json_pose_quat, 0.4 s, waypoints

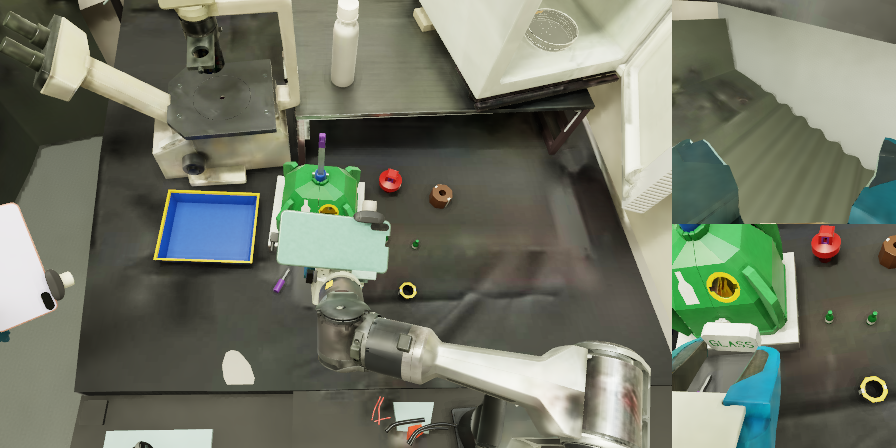R 304 -60 128, 67 -13 -73, -27 -96 -7, 43. L 292 470 161, 46 29 -84, -85 -15 -51, 25. Camera -2 10 846, 45 -10 -89, -12 -99 5
{"right": {"position": [0.304, -0.060, 0.128], "rotation": [0.016, 0.919, -0.138, 0.368], "gripper": 0.043}, "left": {"position": [0.292, 0.470, 0.161], "rotation": [0.266, -0.751, 0.597, -0.093], "gripper": 0.025}}

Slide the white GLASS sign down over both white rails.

{"right": {"position": [0.334, -0.032, 0.121], "rotation": [0.031, 0.922, -0.079, 0.378], "gripper": 0.036}, "left": {"position": [0.300, 0.473, 0.170], "rotation": [0.283, -0.742, 0.600, -0.095], "gripper": 0.026}}
